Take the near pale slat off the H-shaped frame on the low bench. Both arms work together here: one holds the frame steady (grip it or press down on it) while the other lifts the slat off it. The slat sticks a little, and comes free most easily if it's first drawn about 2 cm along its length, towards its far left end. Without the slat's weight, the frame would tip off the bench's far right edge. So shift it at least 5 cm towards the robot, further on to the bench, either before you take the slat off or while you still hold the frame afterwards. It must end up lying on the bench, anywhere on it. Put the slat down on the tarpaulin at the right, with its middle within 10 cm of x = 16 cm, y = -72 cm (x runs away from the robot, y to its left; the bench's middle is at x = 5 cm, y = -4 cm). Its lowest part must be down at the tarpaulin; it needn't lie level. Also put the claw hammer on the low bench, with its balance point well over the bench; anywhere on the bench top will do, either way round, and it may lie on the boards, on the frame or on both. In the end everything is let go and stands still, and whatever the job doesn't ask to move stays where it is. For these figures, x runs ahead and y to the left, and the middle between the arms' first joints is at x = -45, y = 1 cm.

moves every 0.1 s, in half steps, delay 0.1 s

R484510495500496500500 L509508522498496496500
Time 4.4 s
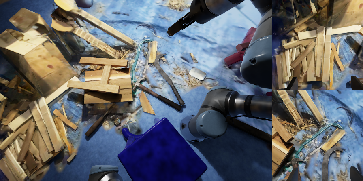C568 R538594351472587540581499559087 L389596241471588537580501560088

R467518490501492498500 L520518543496494489500
R436536481501486498500 L537536584492488481500
R412550473502480497500 L551548617488482473500
R385566465502474497500 L564560650484478468500
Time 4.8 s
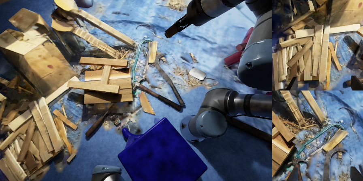C568 R534596350471587539579498561087 L391598245474590535578499562088

R366578461504468495500 L574568670482474464500
R354586457504466495500 L580574685482472461500
R347590454504464495500 L586576691480470460500
R344592451504464495500 L588578695480470460500
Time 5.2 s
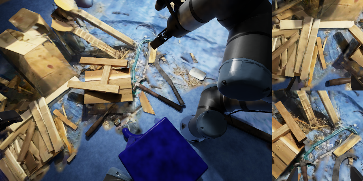C568 R519604346468587537571496571087 L399606264485595526571492570088

R342592450504462495500 L589578696480470460500
R342592450504462495500 L590580695479470459500
R342594450504462495500 L590580695479470459500
R342594450504462495495 L590580695480470457500
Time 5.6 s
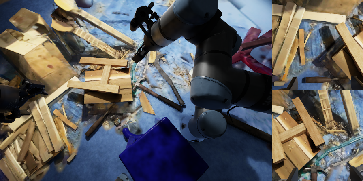C568 R500615340464587533559494581087 L409615288499598518559486579088

R342594450504462495495 L590580695480470457500
R342594450504462495495 L590580695480470457495
R342594450504462495490 L590580695480470457495
R342594450504462495500 L590580695480470457495
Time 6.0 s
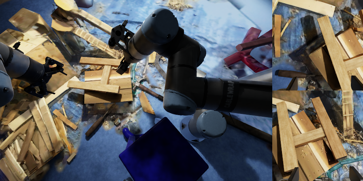C568 R481626334461588528545491589083 L420624311515598510546484587088

R345594450504464495500 L588582695480470457490
R350592453504466495500 L587582690482472458500
R353590456504468495500 L585584686482472461500
R364592461502472497500 L579588673484476465500
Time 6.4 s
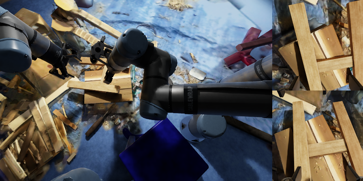C568 R463637328459588524531489594077 L430634334532595505532484593081

R373592466502474497500 L575592663484478468500
R389594473501480498500 L564602640488484476500
R402596480501486498500 L555610620492488481500
R420590487501490498500 L543608596494492488500
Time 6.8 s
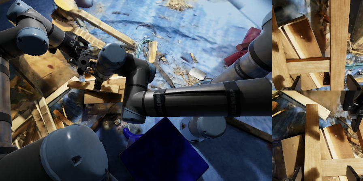C568 R447649324458589520521488597077 L439645354544590503521486597077

R433584492 L533604575498496493500
R454560495 L522578550
R470540497 L514552531
R484522498 L508530519
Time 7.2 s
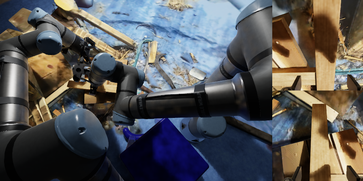C568 R439659323458589519518487598077 L443658364547588503518487598077

R491510498 L504514511
R494504498 L502508507
R496500499 L502504504
hold
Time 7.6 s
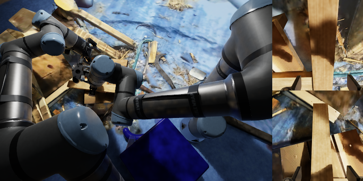C568 R438661323458589519518487598077 L444659365547588503518487598077

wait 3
R497510500 L502510501
R496520502 L504520501
R496530502 L504528501
R496536505 L507536500
R496542505 L507540500
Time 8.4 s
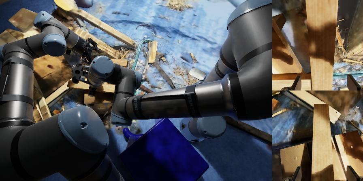C568 R437662323458589519517487598077 L444661366547588503518487597077

R498544506 L507542500
R498544506 L507542500
R498544506 L507542500
R499532504500502500460 L506532499498498499460
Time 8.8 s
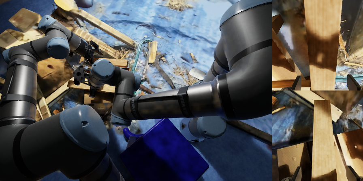C568 R436667324458589519517487598077 L445666366547588503518487597077

R499522504500502500460 L504522498498498499460
R502512504500502500460 L501512498498500499460
R502506504 L501506498
R503502502500502500460 L501504498500500500460
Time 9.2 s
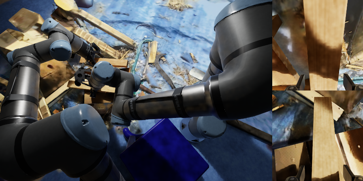C568 R436670324458589519518487598059 L445669366547588503518487598059

R503500502500502500460 L501502498500500500460
R503500502500500500460 L500500500500500500460
R503500502500500500460 L500500500500500500460
R499500502500500500460 L500500500500500500460
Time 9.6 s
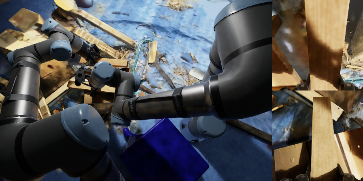C568 R436670324458589519518487598043 L445669366547588503518487598043

R493500502
R489502504
R484502505
R482502507
R482502507
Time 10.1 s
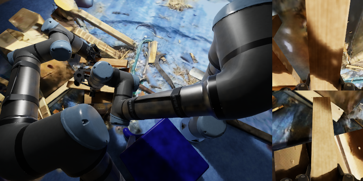C568 R434670324458589519518487598043 L445669366547588503518487598043

R485502506
R485504506
R485504506
R485504506
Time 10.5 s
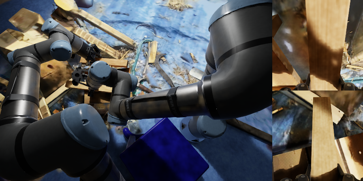C568 R432670325458588519518487598043 L445669366547588503518487598043

R486502505
R486502505
R492482501
R497462498
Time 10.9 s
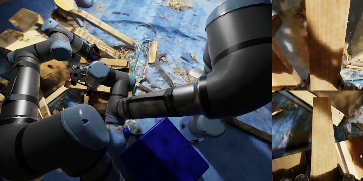C568 R430670325458588519518487598043 L445669366547588503518487598043

R526440489
R551420483
R567420478
R580426478
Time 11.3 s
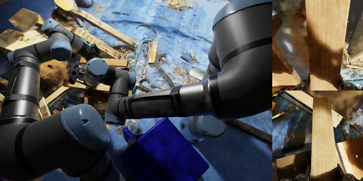C568 R432664324458589519518487598043 L445669366547588503518487598043

R563448483
R544466488
R526482495
R514492498
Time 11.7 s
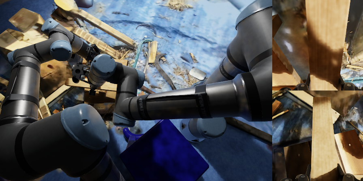C568 R440657322458589519518487598043 L445669366547588503518487598043

R508496499
R506498499
R504500501
hold
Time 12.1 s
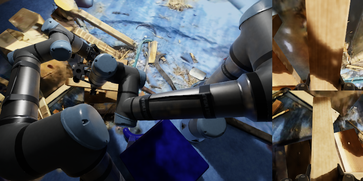C568 R441656321458589519518487598043 L445669366547588503518487598043

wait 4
R526492499498500503490
R550486498496498505490
R594474496492496511490
R632466495491494516490
R667460499488492519490
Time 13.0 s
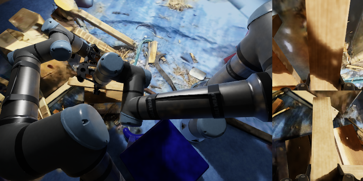C568 R447655321456588518517489598043 L445669366547588503518487598043

R689456506487492520490
R698464530487494520490
R701472553488498519490
R690486587492502517490
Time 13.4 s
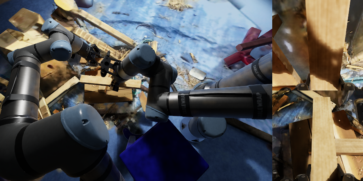C568 R468650323449585512515496599043 L445669366547588503518487598043

R678496613495508514490
R661508638497512510490
R651516655498514506490
R641522668499516504490 L501498498501500506490
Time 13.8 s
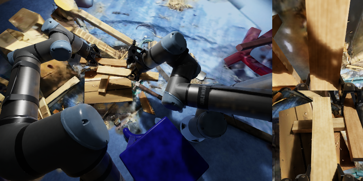C568 R490649336444582511518499598043 L445669366547588503518487598043

R636528674499516502490 L501494498502498511490
R633526679500516503490 L501492498502498517490
R631528681502518501490 L501490498503498520490
R632528683502518501490 L502488497504496521490
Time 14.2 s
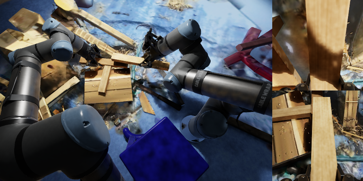C568 R507652356444582514525500597043 L445669366544590503518488598043

R632528683502518501490 L502488497504496521490
R632528683502518501490 L508490483504490518490
R632528683499518502490 L512494471503486512490
R632530683499518502490 L517498458502482507490
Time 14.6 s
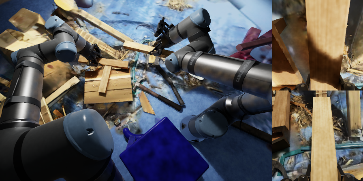C568 R522656378445582519532500595043 L446668365536593505517488598043

R633530685499518502490 L520502450500478503490
R633530685500518500490 L522504444500476500490
R635530683502518501490 L522506441501476498490
R635532683502518501490 L523506440501476498490
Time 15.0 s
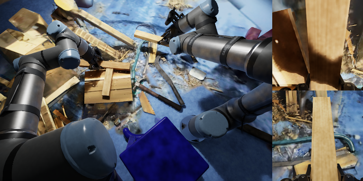C568 R538659400447581523539500592043 L448668359533594509509488599043

R633532682502518501490 L522506439501476496490
R630536679500516500490 L518510451500480497490
R628540675499516502490 L514512463500484497490
R622552666499514502490 L508510476501488498490
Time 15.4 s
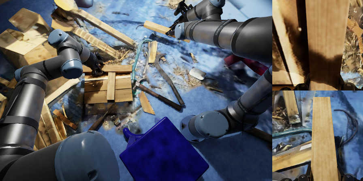C568 R554663422448581527546500589043 L450669352533594512499488599043

R617562660499514502490 L504508488501492498490
R606578644500510500490 L502504494
R597590630500508500490
R585604613
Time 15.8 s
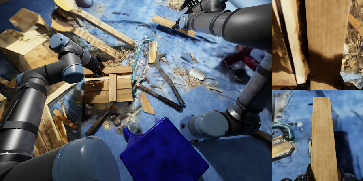C568 R568670441450581530551500586043 L451670350533593514495487599043

R575614600
R562614580
R550610566
R533594545
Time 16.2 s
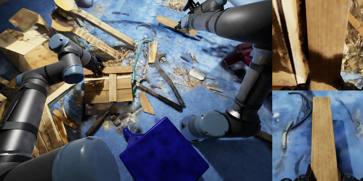C568 R577683453450581530553500585043 L451670350533593514495487599043

R521578529
R512554517
R506534509
R504518505
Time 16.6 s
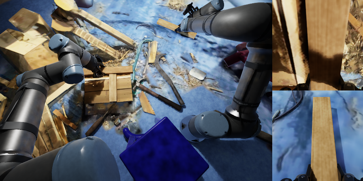C568 R580692458450581531553500585043 L451670350533593514495487599043

R502510504
R500504503
hold
hold
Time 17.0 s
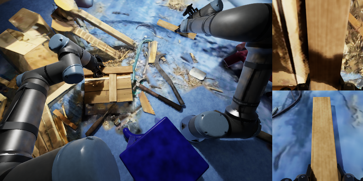C568 R581694458450581531553500585043 L451670350534593514495487599043

hold
hold
R499500502502500501527 L500502500500502500532
R499500502502500501527 L500502500500500500532
R500500500500500500527 L500502500500500500532
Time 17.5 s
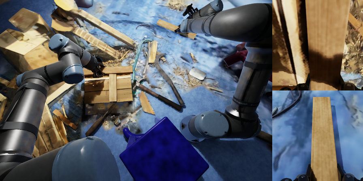C568 R580694458450581531553500585043 L451670350534593514495487599043

R500502500500500500527 L500502500500500500532
R501502498500500500526 L500502500500500500530
R501502498500500500511 L500500500500500500513
hold
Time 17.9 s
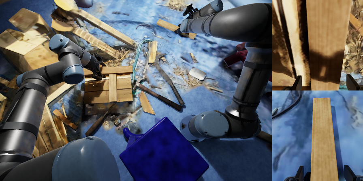C568 R580694458450581531553500585070 L451670350534593514495487599075

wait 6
R508478496 L497474500
R516454489 L496448499
R527414478 L492408494499502502500
R535380467498500499500 L488376489
